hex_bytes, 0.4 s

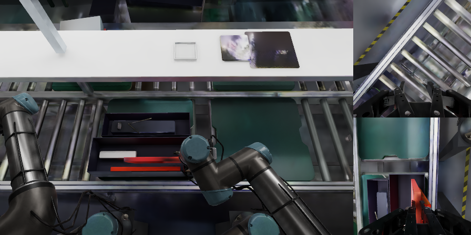R 20 885 260, -7 98 19, 0 19 -98, 12. L -678 886 360, 0 100 0, -64 0 77, 54. Camera 1153, -2 89 45, 100 2 0

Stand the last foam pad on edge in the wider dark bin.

81383992A800800800FEE800800800800800800616
